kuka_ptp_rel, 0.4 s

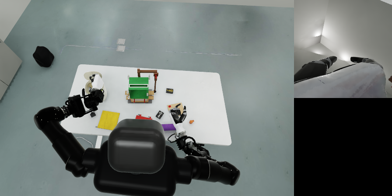R joints 2 -39 36 108 85 38 -3, 392 -251 117, 85 -47 24, 53 77 -34, 28, tips -25 135 201, -32 179 214, -39 127 163, -60 130 156, -82 134 150. L joints -79 49 8 -95 128 -38 28, 512 347 136, 24 64 -73, 89 -45 -10, 48, tips 28 108 189, 29 190 199, 37 127 148, 58 132 141, 79 136 135. Camera -81 -48 1099, 47 2 -88, 4 -100 -1

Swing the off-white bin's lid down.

R: GRIP(30.5)
L: PTP_REL {A1 -6.81, A2 3.68, A3 -7.21, A4 4.37, A5 -12.06, A6 -5.17, A7 -8.77}
L: GRIP(80.2)
L: SET_thumb({thumb_x -0.8, thumb_y -9.0, thumb_z -0.7})
L: SET_index({index_x -3.0, index_y 14.7, index_z -4.6})
